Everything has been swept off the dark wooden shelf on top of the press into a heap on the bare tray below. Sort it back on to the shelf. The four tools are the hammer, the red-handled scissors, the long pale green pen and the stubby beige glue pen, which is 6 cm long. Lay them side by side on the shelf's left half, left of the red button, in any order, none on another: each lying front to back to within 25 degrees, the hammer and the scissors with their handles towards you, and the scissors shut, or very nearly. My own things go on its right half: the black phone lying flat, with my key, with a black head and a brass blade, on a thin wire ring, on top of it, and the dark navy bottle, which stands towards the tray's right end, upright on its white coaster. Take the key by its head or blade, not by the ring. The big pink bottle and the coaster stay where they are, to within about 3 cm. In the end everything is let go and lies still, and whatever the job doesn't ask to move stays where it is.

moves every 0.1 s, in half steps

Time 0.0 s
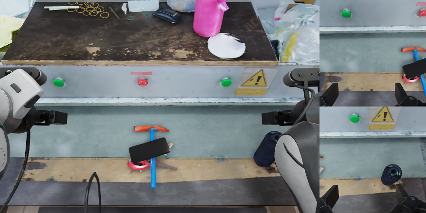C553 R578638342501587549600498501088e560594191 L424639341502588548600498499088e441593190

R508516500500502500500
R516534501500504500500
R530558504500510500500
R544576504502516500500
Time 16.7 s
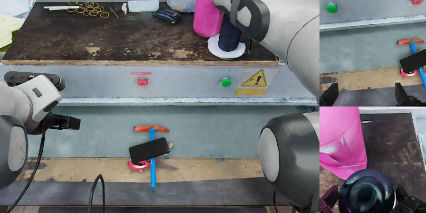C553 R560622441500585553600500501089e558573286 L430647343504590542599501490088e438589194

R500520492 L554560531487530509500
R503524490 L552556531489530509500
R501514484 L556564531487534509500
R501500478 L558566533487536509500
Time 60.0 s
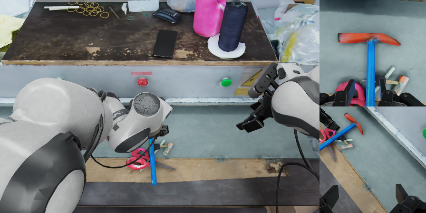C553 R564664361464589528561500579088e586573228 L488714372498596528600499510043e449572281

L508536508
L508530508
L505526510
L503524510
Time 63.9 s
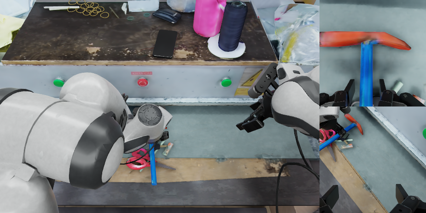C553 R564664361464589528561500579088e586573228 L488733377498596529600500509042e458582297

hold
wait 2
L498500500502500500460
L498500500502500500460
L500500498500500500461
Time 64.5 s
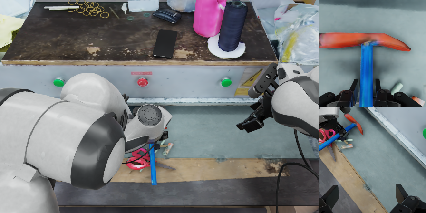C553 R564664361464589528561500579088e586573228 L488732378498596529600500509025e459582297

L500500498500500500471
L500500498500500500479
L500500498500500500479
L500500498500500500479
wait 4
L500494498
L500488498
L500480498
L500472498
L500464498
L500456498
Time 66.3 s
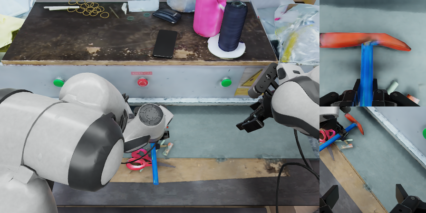C553 R564664361464589528561500579088e586573228 L490731378498595530600499510021e458582296

L488468497
L490468497
L492470500
L494476500
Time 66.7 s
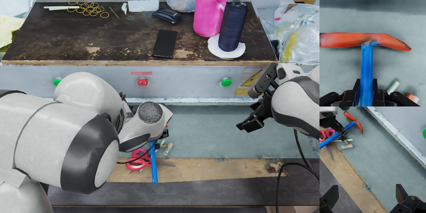C553 R564664361464589528561500579088e586573228 L488728378498596529599499510021e457580295

L496484498
L498496498
hold
L504508502
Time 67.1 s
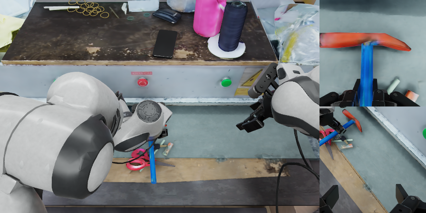C553 R564664361464589528561500579088e586573228 L488726377497595530600500509021e455579293

L504506504
L504506504
L502506506
L502506506
L502494504
L502482502
L502458498
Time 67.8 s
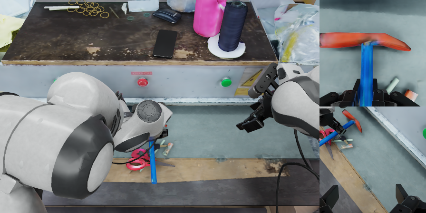C553 R564664361464589528561500579088e586573228 L488726377498596529600499510021e455578292

L500434494
L495402490
L487378483
L473358477502500498490
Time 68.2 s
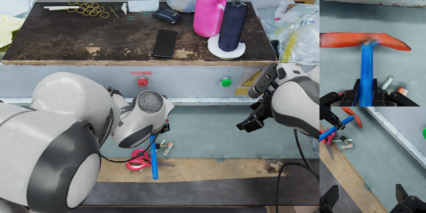C553 R564664361464589528561500579088e586573228 L489715378498596529600499510021e451574285

L461344474502502496490
L449338473504502496490
L441338473504504496490
L437342477506504496490
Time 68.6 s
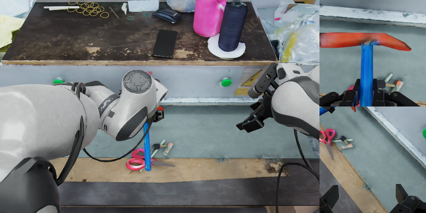C553 R564664361464589528561500579088e586573228 L483693376500596529600497509021e444567267

L435346478506504494490
L429350486506502496490
L424354490506502496490
L422356496
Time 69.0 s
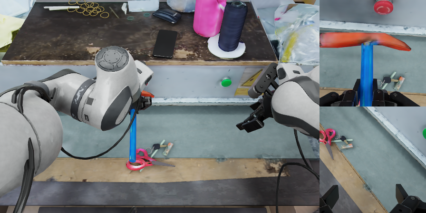C553 R564664361464589528561500579088e586573228 L474672375502595531600495507021e437566250

L422356502
L421356512506502500490
L419358520506502502490
L416366535506500504490
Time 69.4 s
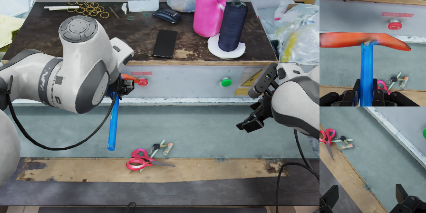C553 R564664361464589528561500579088e586573228 L462653375502594533600496506021e433567240

L411372547504500504490
L406384569504500506490
L401396585504500508490
L411420593504498508490
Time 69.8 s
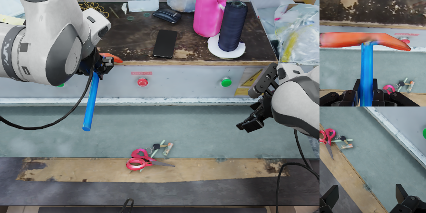C553 R564664361464589528561500579088e586573228 L449636381501594535600497504021e432567239

L420442600501498510490
L428460602499498510490
L449476583500498508490
L449482587500498508490
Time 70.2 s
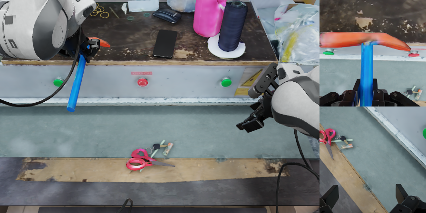C553 R564664361464589528561500579088e586573228 L440630391499593536600500504021e433566247

L447484591502498508490
L438482601502498508490
L449484583502496506490
L449488589
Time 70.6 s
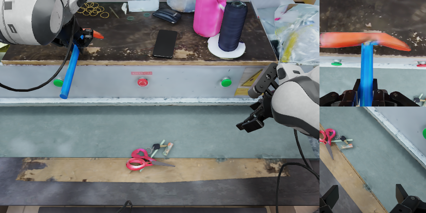C553 R564664361464589528561500579088e586573228 L434629400496593536600503504021e434566256

L449492593502498504490
L444494603
L453496588
L451496591
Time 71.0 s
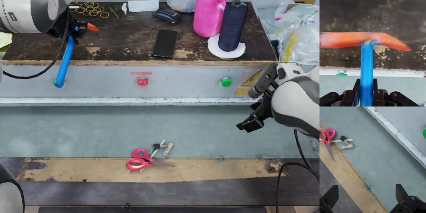C553 R564664361464589528561500579088e586573228 L428629410496593537600503504021e436567265

L449496597
L444496605502498504490
L451496587
L449500591
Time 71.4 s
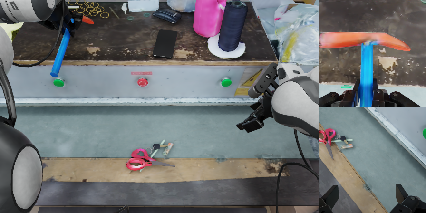C553 R564664361464589528561500579088e586573228 L422629420496593537600503503021e437569275

L449500595502498504490
L442498605
L451498585
L449502589502500504490
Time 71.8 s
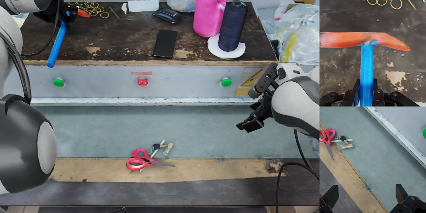C553 R564664361464589528561500579088e586573228 L417629430497592538600502503021e437573286

L449504593
L442506603502500502490
L451504587
L449512591502498502490
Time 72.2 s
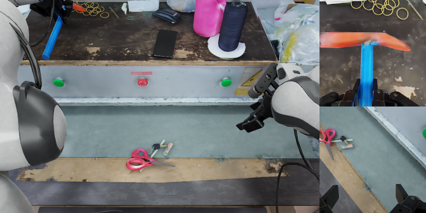C553 R564664361464589528561500579088e586573228 L411630440498592538600501502021e436579296

L451518593502500502490
L446522601504500500490
L455518584
L455530584
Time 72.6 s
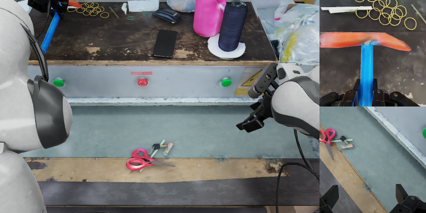C553 R564664361464589528561500579088e586573228 L405633450500592539600500501021e433587307

L457540584
L459544584502500502490
L464560574
L469568562
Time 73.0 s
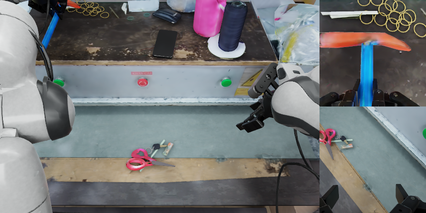C553 R564664361464589528561500579088e586573228 L401640458501592539600499501021e429597316

L477560547
L486552535
L490540530506498502490
L493530524506498502490
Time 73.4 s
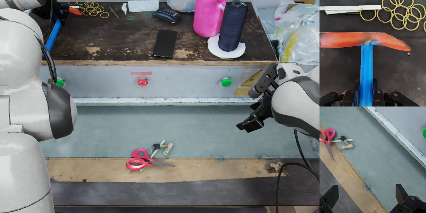C553 R564664361464589528561500579088e586573228 L399647461501593538600499500021e428602319

L493528520506498500490
L491528516
L491528514
L491526512
